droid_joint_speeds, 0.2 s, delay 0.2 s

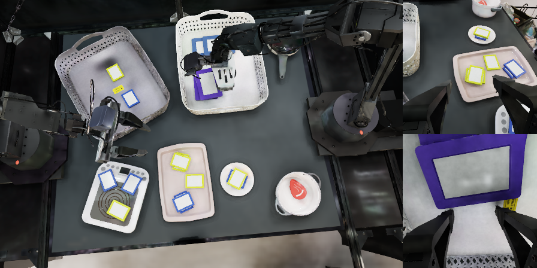R joints -26 17 19 -2 54 -25, 173 -124 22, -1 -1 -100, 100 0 -1, 53. L joints -1 -19 66 23 -21 -20, -34 112 135, -16 -89 -42, -99 14 8, 54. Camera -232 -28 833, 28 -1 -96, -8 -100 -1

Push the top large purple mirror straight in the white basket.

[0.02, 0.02, -0.02, 0.00, 0.00, 0.02, 0.02, 0.00, 0.00, 0.00, 0.00, 0.00, 0.00, 0.00]
